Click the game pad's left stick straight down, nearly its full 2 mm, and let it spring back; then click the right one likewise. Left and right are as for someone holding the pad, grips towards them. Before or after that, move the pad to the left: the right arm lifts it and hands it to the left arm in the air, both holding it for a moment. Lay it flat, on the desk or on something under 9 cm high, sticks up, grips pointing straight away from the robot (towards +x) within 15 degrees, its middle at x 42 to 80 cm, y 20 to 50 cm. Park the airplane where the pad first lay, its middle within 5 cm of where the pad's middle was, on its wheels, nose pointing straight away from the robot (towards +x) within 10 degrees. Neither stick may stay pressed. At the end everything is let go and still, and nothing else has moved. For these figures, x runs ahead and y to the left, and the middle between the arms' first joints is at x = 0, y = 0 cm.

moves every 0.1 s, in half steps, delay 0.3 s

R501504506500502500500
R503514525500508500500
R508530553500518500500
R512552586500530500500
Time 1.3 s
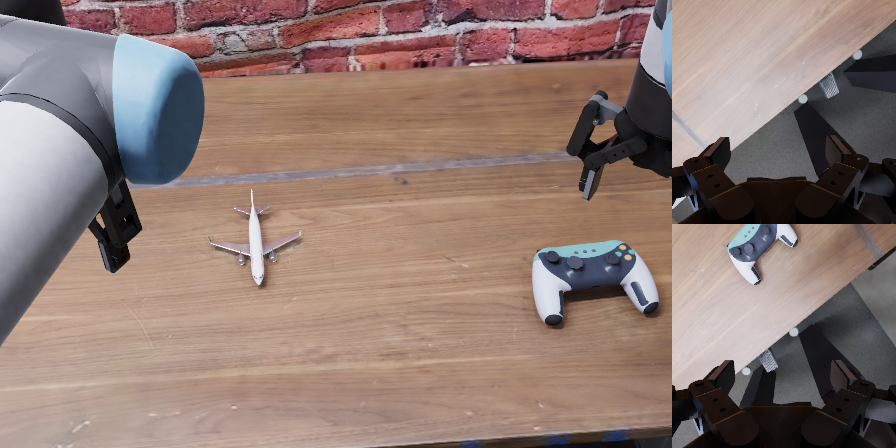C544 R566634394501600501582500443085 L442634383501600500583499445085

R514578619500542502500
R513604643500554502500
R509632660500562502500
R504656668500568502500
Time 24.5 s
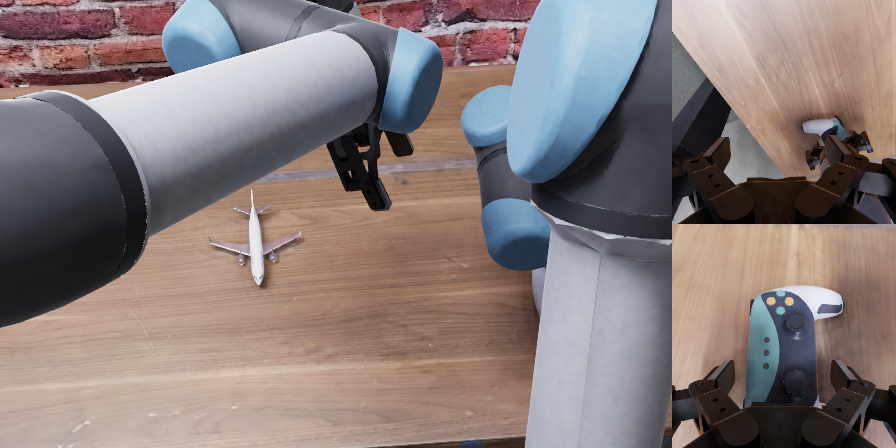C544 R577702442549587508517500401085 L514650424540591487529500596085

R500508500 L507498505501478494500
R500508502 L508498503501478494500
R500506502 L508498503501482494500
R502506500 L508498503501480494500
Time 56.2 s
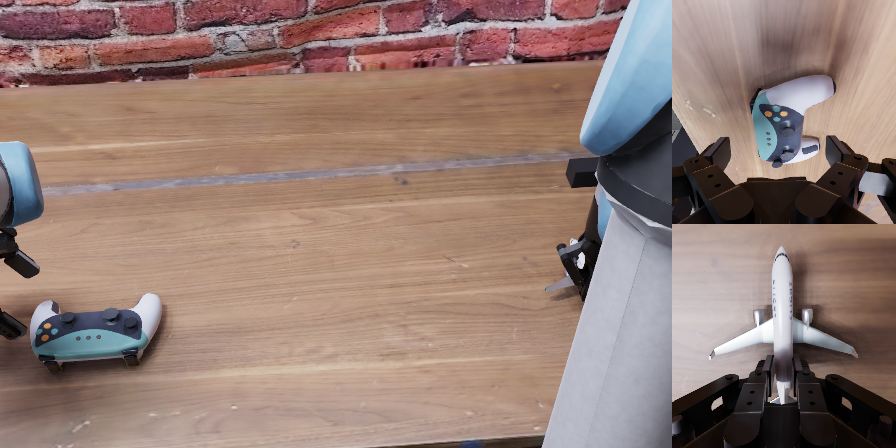C544 R581705432500600500599500511016 L410688412550587505490501599084

R498504496
R498504496
R498504496
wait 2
R500504498
R500506500
R500506500
R500508500
R500510500
R500510500
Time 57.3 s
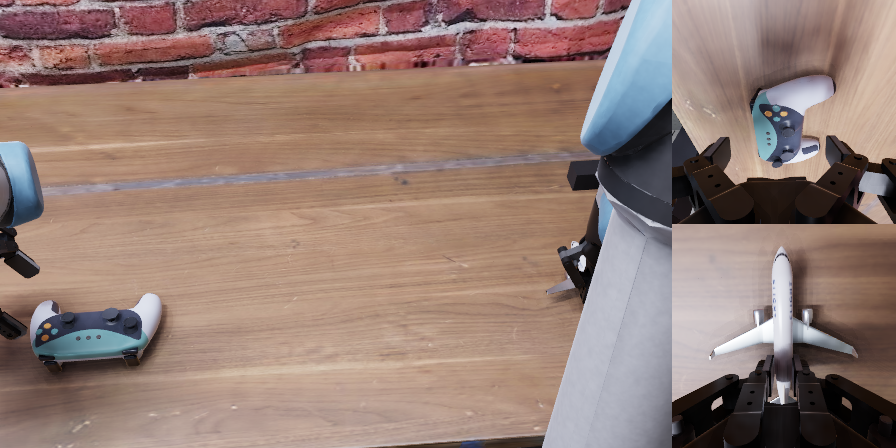C544 R581706431500600501599500510016 L410688412550587505490500599084

R500510500
R500510500
R500512500
R498512498
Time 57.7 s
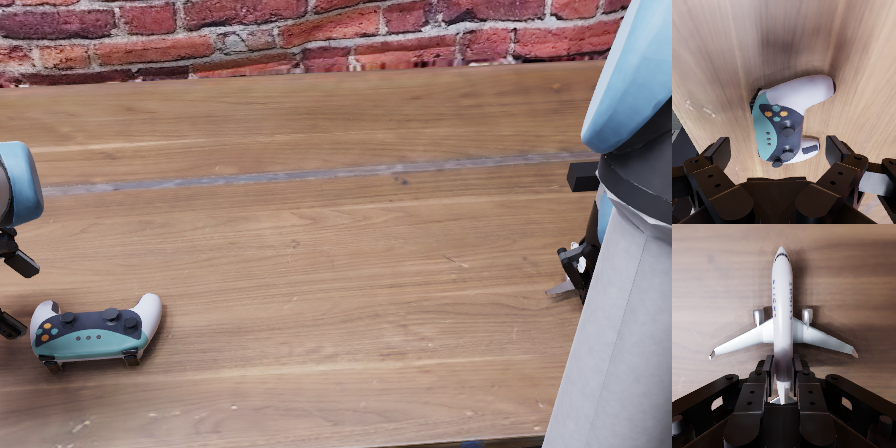C544 R581706431500600501599500510016 L410688412550587505490500599084

R498510498
R498508498
R500506500
R500504500
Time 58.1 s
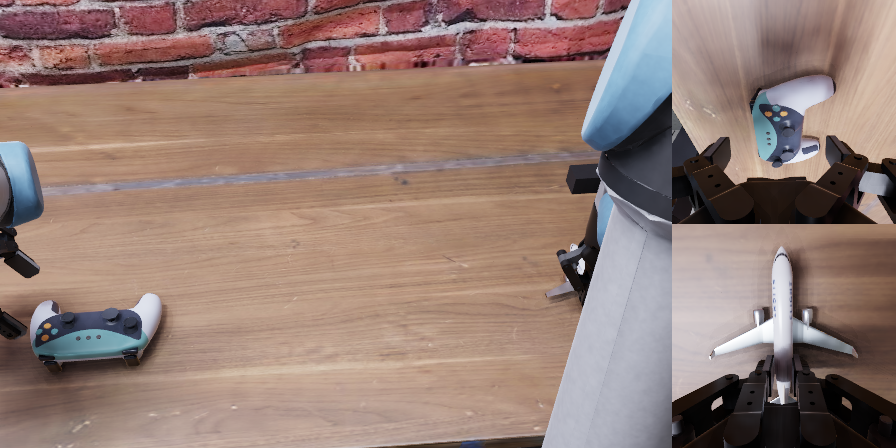C544 R581707431500600501599500510016 L410688412550587505490500599084

hold
hold
R500502500498500500540
R500500500498500500540
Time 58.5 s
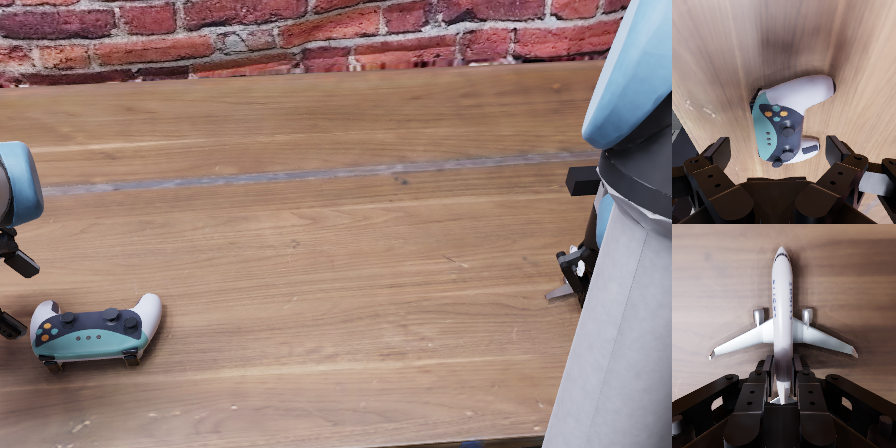C544 R581708431500600501599500510016 L410688412550587505490500599084

R500496500498500500540
R500492500498500500540
R500476500500500500540
R500460502500500500540
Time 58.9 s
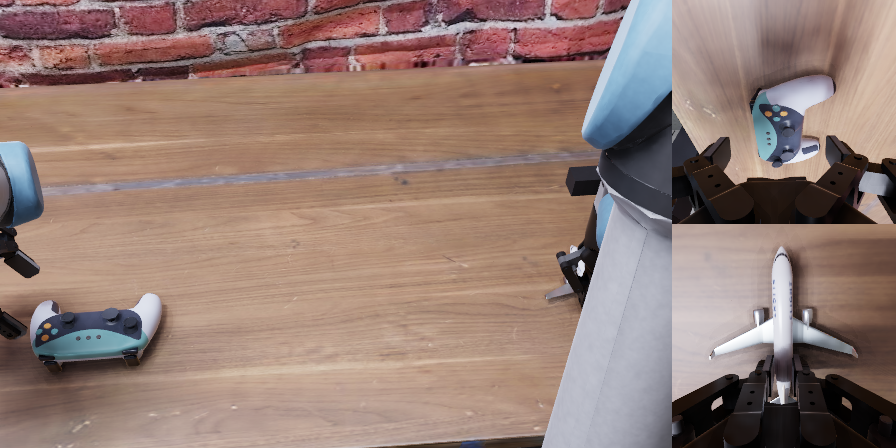C544 R581708431500600500599500510021 L410688412550587505490500599084

R500438502500500500530
R500420504500500500529
R500410504500500500518
R500404504500500500505
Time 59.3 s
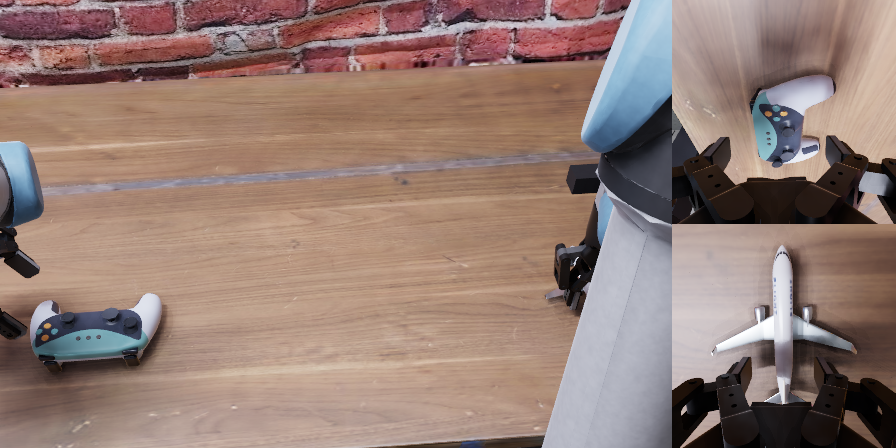C544 R581706431500600500599500510061 L410688412550587505490500599084

R500412504
R500422504
R500442502
R500462502
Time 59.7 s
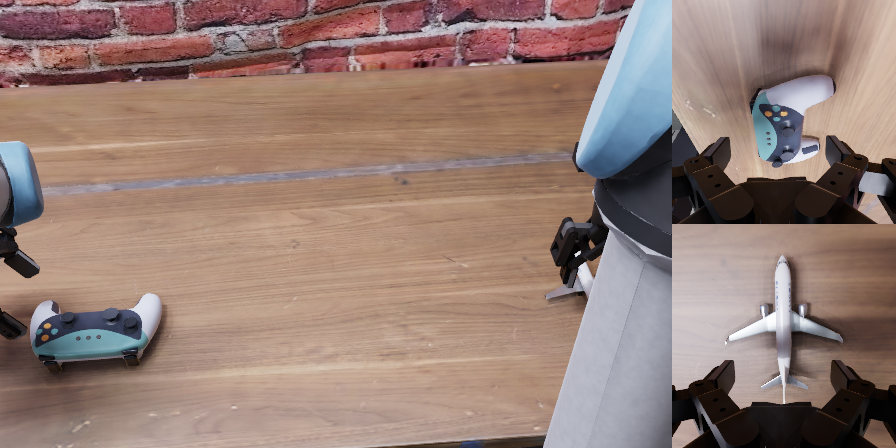C544 R581697431500600500599500510085 L410688412550587505490500599084

R500476502
R500486504
R500490504
R500492504
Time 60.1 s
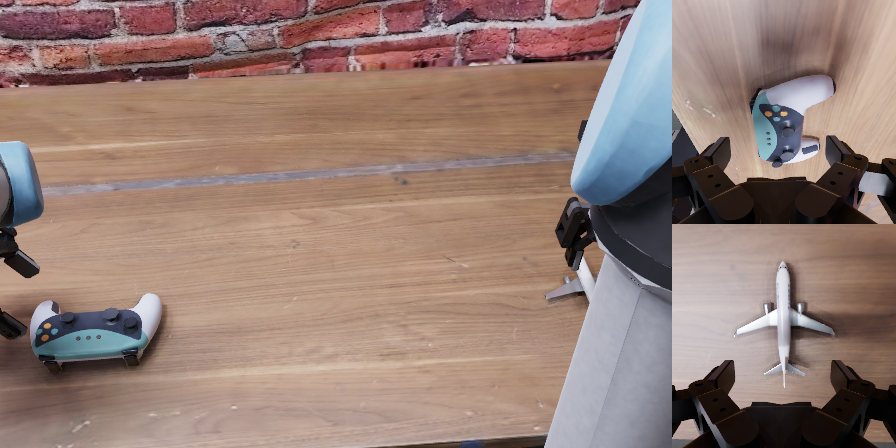C544 R581690431500600499599500510085 L410688412550587505490500599084

R500494504
R500494504
R500494504
R500496502
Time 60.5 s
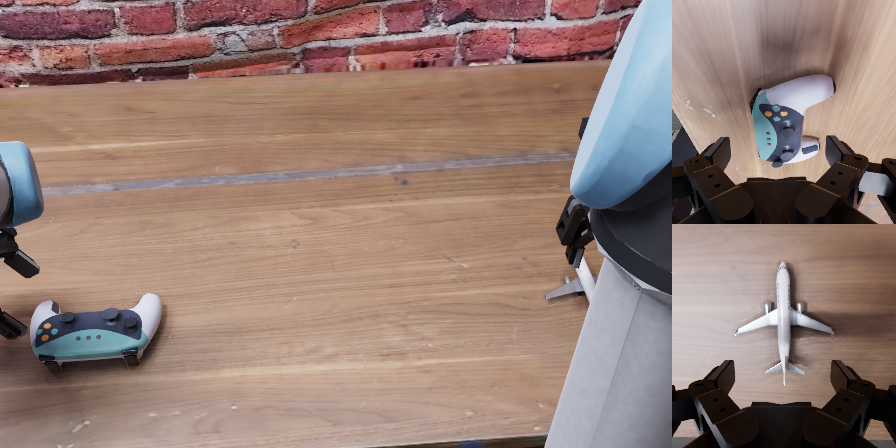C544 R581689431500600499599500510085 L410688412550587505490500599084

R500496502
hold
hold
hold
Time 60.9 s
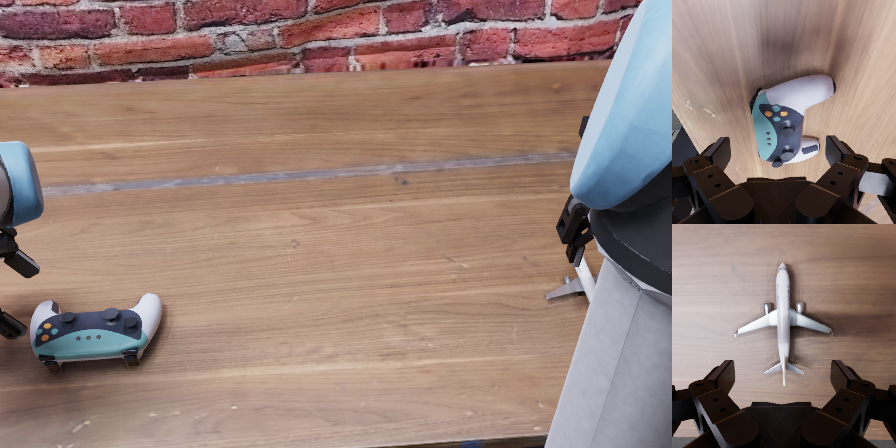C544 R581689431500600500599500510085 L410688412550587505490500599084

hold
hold
hold
hold
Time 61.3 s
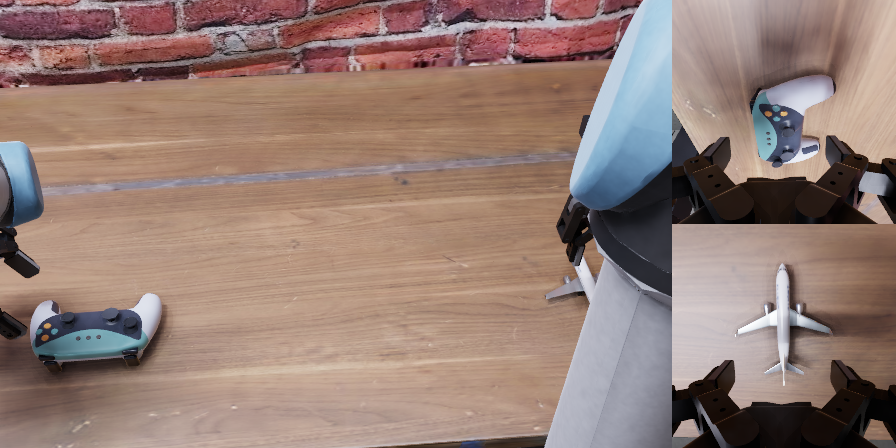C544 R581688431500600500599500510085 L410688412550587505490500599084

hold
hold
hold
hold
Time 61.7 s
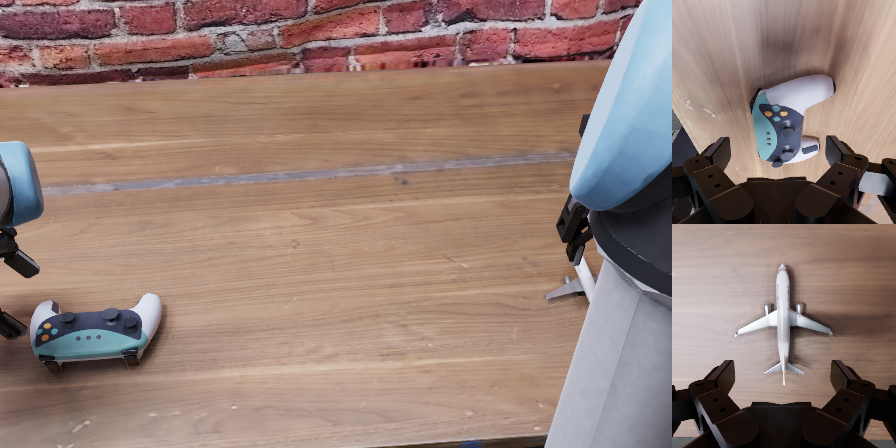C544 R581688431500600500599500510085 L410688412550587505490500599084

done
